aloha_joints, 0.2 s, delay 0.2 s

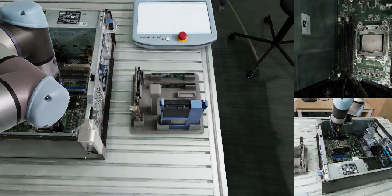R joints 55 -94 127 -105 -103 58, 296 -115 97, -38 0 -92, 92 0 -38, 0. Camera 60 -361 734, 46 2 -89, 2 -100 -1
[0.967, -1.638, 2.222, -1.841, -1.793, 1.009, 0.00]

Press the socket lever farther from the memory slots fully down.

[1.024, -1.657, 2.237, -1.825, -1.775, 1.064, 0.00]
